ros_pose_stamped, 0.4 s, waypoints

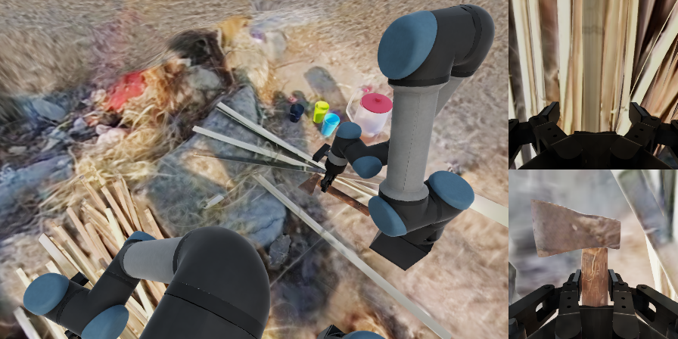R 321 -271 101, -1 13 -99, -1 -99 -13, 29. L 561 554 167, -2 0 -100, 1 -100 0, 85. Camera 157 405 1042, 38 -47 -80, -78 -63 0
right_pose: {position: {x: 0.3211, y: -0.2715, z: 0.1007}, orientation: {x: -0.998, y: 0.003, z: 0.004, w: 0.063}}
right_gripper: {position: 0.0291}
left_pose: {position: {x: 0.5607, y: 0.5539, z: 0.1674}, orientation: {x: 1.000, y: 0.004, z: -0.012, w: 0.000}}
left_gripper: {position: 0.0846}

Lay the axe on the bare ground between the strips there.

right_pose: {position: {x: 0.3137, y: -0.2671, z: 0.0420}, orientation: {x: -0.998, y: 0.003, z: 0.005, w: 0.065}}
right_gripper: {position: 0.0004}
left_pose: {position: {x: 0.5603, y: 0.5543, z: 0.1674}, orientation: {x: 1.000, y: 0.004, z: -0.009, w: 0.002}}
left_gripper: {position: 0.0845}
